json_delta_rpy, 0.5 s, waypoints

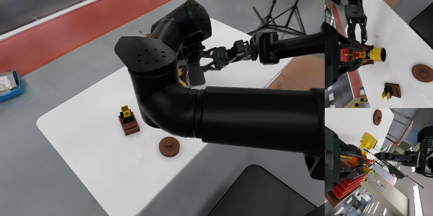R 533 -58 163, 59 80 -14, 70 -42 57, 28. L 516 15 192, 39 -26 -88, 52 85 -1, 28. Camera 73 535 789, 45 -44 -77, -70 -71 0

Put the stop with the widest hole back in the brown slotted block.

{"right": {"grip": 0.00}, "left": {"position": {"x": 0.6, "y": -0.2, "z": 14.7}, "grip": 0.00}}
